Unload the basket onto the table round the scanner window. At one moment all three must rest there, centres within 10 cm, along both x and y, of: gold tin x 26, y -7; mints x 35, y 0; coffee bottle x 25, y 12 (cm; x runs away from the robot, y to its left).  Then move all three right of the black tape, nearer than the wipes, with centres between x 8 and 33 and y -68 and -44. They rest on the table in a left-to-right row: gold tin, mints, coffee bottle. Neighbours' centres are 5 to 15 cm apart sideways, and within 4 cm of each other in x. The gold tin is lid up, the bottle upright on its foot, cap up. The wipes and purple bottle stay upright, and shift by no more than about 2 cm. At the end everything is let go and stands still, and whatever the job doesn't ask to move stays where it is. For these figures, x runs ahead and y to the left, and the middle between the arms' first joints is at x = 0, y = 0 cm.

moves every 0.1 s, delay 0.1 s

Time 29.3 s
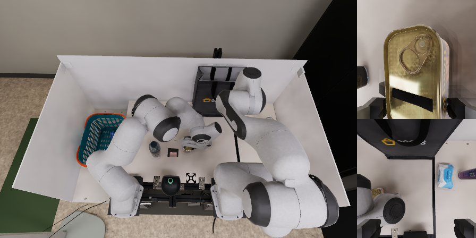C562 R569720380503600504600497500078e568636262 L514814364445582488582556507064e476674343

L497498500
L497498499
L497498499
L497498499
L497498499500500500515
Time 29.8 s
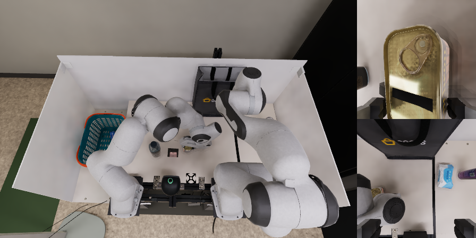C562 R569720380503600504600497500078e568636262 L514814364444582489582556507064e476674343

L498498499500500500515
L498498498500500500515
L499498498500500500505
L501497498
